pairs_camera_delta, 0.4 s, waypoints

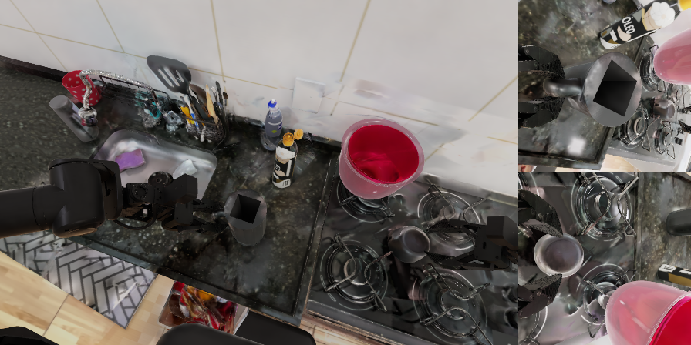R 450 184 706, -49 12 87, 40 -85 34, 59. L -94 128 709, 68 28 68, 13 87 -48, 24. Camera 815, 0 -46 -89

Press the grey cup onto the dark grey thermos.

R: rotation rx=-0.1 ry=+0.0 rz=+0.0 grip=+35 | L: position x=-2 y=+2 z=+1 rotation rx=-0.2 ry=+0.2 rz=+0.0 grip=+31
